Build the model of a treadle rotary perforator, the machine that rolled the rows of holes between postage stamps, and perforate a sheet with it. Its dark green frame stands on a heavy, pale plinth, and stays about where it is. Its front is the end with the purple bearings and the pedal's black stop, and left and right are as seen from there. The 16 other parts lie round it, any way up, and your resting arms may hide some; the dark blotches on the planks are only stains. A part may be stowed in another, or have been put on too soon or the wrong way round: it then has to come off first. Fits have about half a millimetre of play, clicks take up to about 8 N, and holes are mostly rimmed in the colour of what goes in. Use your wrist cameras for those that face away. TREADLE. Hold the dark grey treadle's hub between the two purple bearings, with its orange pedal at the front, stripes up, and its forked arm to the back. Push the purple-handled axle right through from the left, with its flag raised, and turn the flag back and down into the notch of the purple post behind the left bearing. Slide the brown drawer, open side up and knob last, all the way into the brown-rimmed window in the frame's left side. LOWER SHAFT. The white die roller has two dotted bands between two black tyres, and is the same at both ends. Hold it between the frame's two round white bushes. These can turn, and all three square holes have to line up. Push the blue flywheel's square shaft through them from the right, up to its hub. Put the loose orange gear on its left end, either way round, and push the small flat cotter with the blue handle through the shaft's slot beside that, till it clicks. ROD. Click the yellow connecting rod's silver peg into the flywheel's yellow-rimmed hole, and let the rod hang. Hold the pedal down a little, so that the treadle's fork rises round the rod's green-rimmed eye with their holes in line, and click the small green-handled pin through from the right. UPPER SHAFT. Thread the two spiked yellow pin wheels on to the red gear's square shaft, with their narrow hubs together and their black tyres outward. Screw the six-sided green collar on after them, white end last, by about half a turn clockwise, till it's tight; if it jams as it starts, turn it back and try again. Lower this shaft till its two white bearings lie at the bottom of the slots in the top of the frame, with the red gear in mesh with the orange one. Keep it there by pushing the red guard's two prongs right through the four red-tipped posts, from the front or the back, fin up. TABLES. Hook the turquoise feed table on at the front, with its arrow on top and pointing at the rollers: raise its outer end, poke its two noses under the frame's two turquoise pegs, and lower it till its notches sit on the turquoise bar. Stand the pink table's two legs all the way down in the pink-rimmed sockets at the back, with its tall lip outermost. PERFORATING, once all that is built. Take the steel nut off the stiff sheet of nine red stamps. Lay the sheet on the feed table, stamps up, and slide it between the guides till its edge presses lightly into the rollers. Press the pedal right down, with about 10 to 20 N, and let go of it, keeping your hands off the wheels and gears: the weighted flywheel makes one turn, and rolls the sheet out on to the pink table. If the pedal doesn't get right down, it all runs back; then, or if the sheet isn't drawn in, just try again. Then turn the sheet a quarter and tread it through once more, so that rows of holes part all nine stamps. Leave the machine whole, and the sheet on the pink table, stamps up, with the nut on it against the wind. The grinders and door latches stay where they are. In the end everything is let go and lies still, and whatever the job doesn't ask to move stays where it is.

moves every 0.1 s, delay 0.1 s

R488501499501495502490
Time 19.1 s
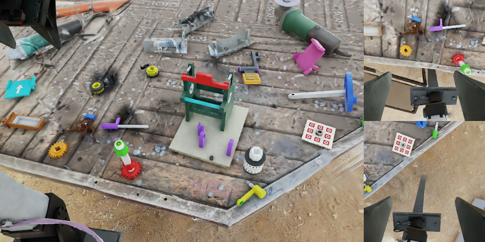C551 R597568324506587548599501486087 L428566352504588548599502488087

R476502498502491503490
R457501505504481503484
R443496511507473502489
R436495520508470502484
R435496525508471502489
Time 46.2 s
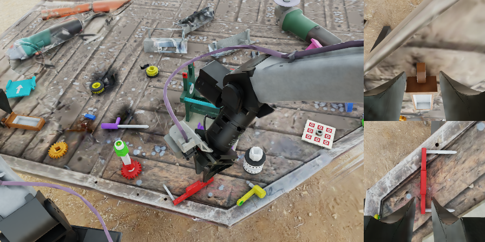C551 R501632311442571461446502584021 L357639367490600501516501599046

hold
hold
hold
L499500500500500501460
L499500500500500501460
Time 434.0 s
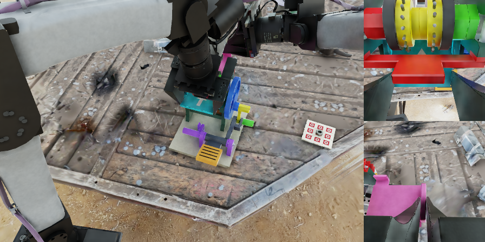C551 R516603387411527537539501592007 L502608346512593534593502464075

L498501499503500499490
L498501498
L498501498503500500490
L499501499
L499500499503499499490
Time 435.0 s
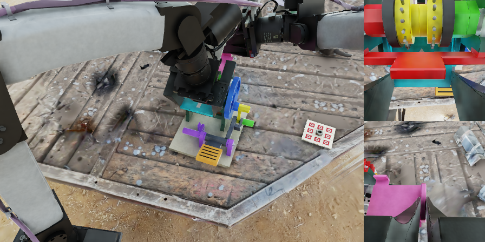C551 R516603387411527537539501592007 L502609346514590540593502464075

L499500499503500499490
L498500499503500499490
L499500499503500499490
L499500499503500499490
L499500500503500499490
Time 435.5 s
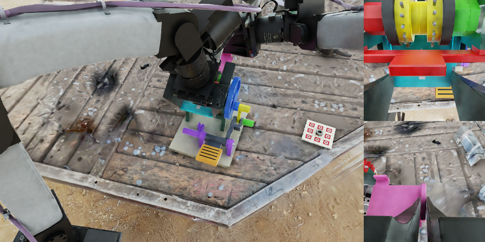C551 R516603387411527537539501592007 L502610346515589543593502464075

L499500499503500499490
L499500499503500499490
L499500499503500500490
hold
L499500500
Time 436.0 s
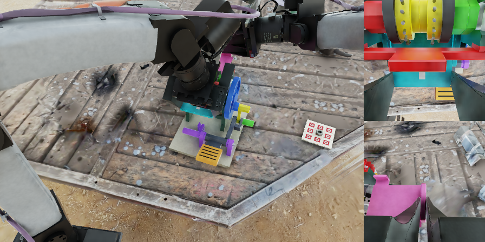C551 R516603387411527537539501592007 L502610346516587546593502464075

hold
hold
hold
hold
hold
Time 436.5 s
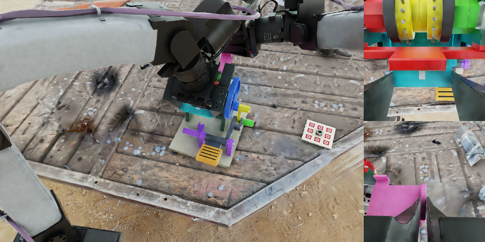C551 R516603387411527537539501592007 L502610345516587547593502464075

L499500500501500500514
L499500500501500500510
L499500500500500500509
L502498501
L503498500
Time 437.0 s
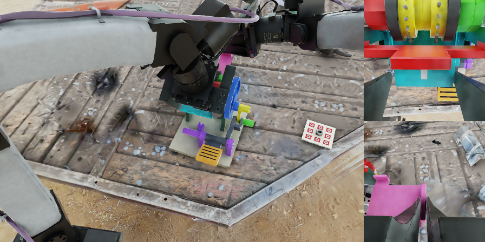C551 R516603387411527537539501592007 L501611345515587547593503464085

L503498500
L504489500501500498500
L505480500502500497500
L499471500501497496500
L494463501500493495500
L485453501498486492500
L480448501496479489500
L474460510492470489500
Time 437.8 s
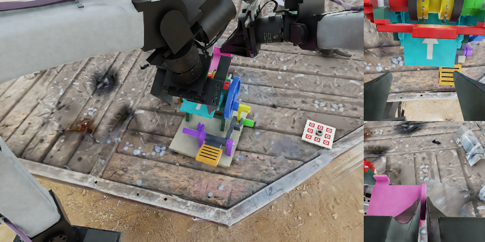C551 R516603387411527537539501592007 L497601342512589545595503470085

L472474515488465490500
L470487517486461490500
L471492517485460490500
L472499517485460490500
L472504517486459490500
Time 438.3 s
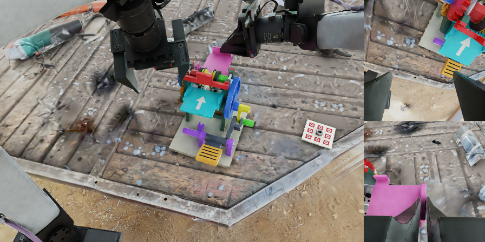C551 R516603387411527537539501592007 L480590347500594535599494516085

L471516513484459491500
L469525510482459493500
L469532511483459493500
L470537512483459493500
L472538512484460493500
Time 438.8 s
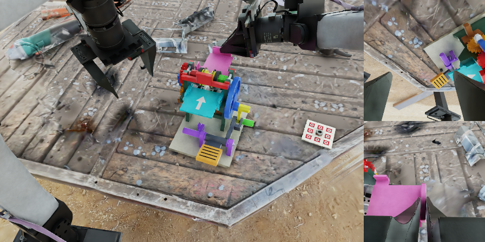C551 R516603387411527537539501592007 L464595352494598518576493564085

L473538513486461492500
L480532509488469494500
L486526505489476495500
L495518503492485496500
L498514502494491497500
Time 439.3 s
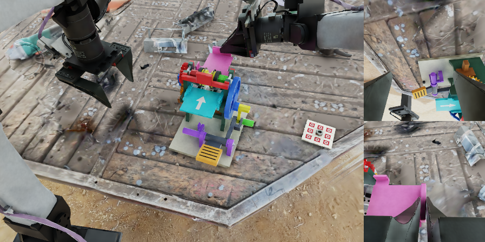C551 R516603387411527537539501592007 L454604356496600504544498590085

L500512501495494498500
L500512501495496498500
L500512500495496498500
L499512501495497499500
L499510500496497499500
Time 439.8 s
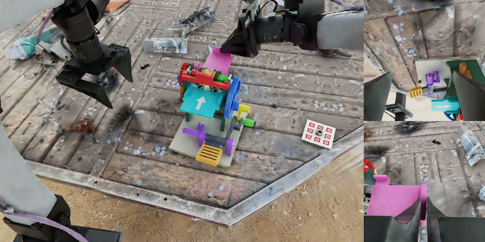C551 R516603387411527537539501592007 L453606356497600502540499592085

L500505500
hold
hold
hold
hold
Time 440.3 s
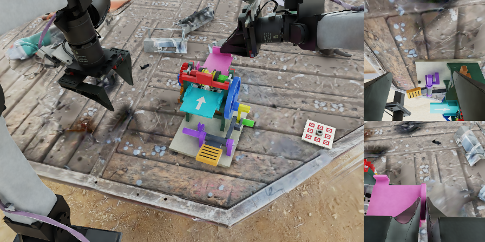C551 R516603387411527537539501592007 L453608356498600499538501592085

R500501499
R499501498
R499501496
R499502495499499501494
R499503495
R499503494
R499504494
R499504494
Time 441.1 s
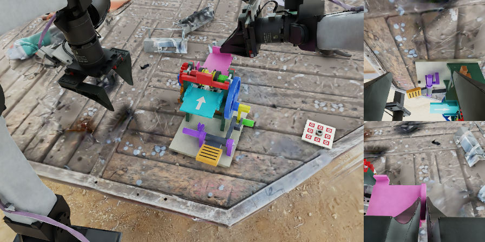C551 R516603387411526537539500592007 L453608356498600499538501592085

R499503495
R499503495
R499503495
R499502496
R499500497
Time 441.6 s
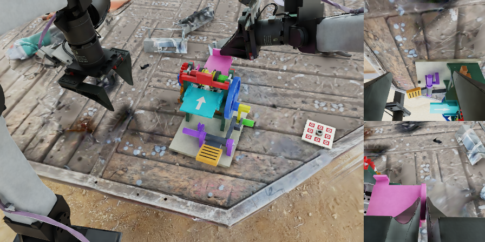C551 R516605386411527537538501592007 L453608356498600499538501592085

R499500498
hold
R500499499
hold
R500499500
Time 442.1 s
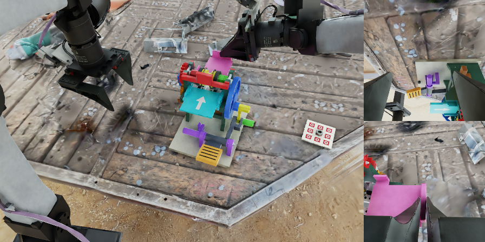C551 R516605385411527536538502592007 L453608356498600499538501592085

R499499500
hold
R500500500
hold
R500501500
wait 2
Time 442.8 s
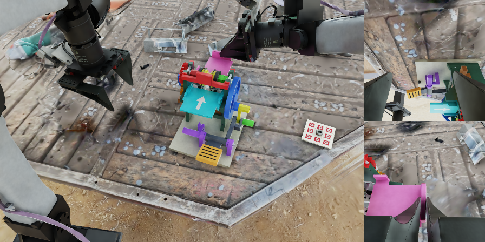C551 R516606385411526536538502592007 L453608356498600499538501592085

R500502500
hold
R500502500
R500503500
R500505500
R501508501499501499494
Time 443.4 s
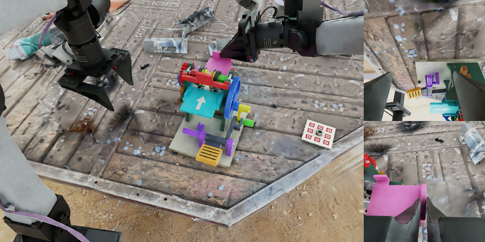C551 R516606385410526536538502592007 L453608356498600499538501592085

R501510501
R501513501
R502516501498502498494
R502519501498502497494
R502521501498502497494
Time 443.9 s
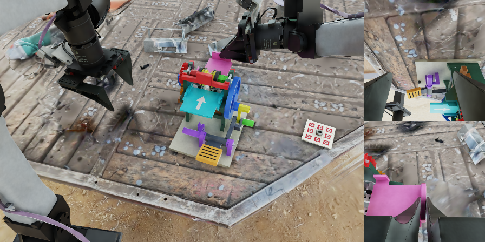C551 R516606385410526536538502592007 L453608356498600499538501592085

R502521501498502497494
R502520501498501497494
R502519501497501497494
R502518502498501498494
R502518502498501498494
R502519501497501498494
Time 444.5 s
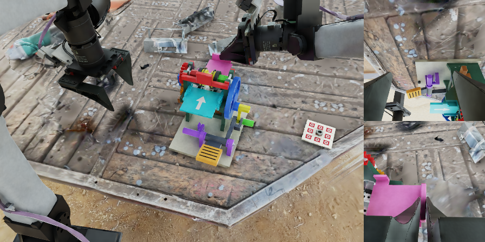C551 R516607385411526537539502592007 L453608356498600499538501592085

R502517501497501498494
R502514501498501498494
R502510501
R502510501
R500485503504500500494
R499460505510500502494
R499480503505500501514
R500502500500500500512
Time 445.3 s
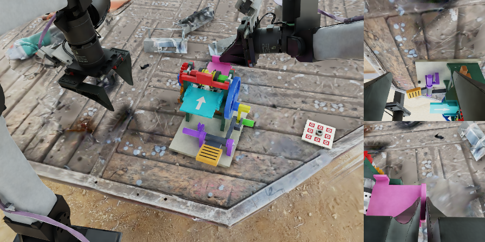C551 R516609385411527537539503592007 L453608356498600499538501592085

R508489499502501500510
R516476498505501500500
R526470496505504498506
R538469493503508496506
R546471486497514492512
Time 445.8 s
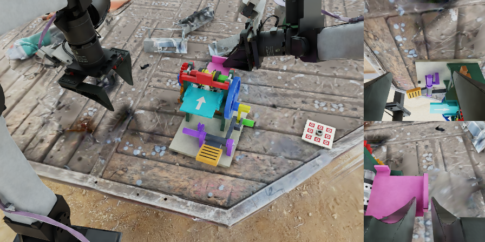C551 R521611383413531537541505591022 L453608356498600499538501592085

R548473481493517488509
R543464479493518485513
R537454481495517484508
R541460484494518480512
R547468488494518477509
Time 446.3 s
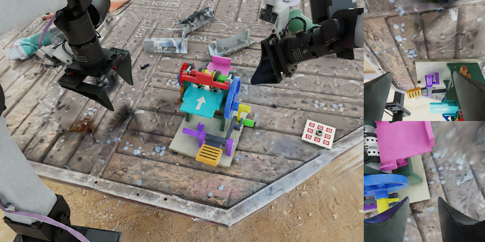C551 R538614368430560538559520578041 L453608356498600500538501592085

R553486491491517474507
R556502491488516472500
R557507492488513471500
R556514491487511470500
R556517490486508470500
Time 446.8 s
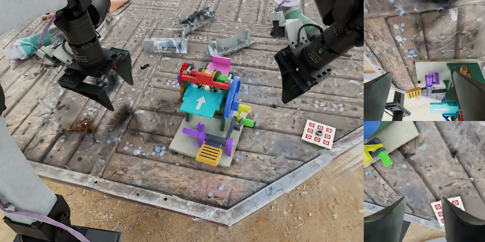C551 R557620353463591521578517560049 L453608356498600500538501592085

R554515491487506470500
R546517491490503475500
R538519490492502480500
R525515498498501487500
R515514503501502493500
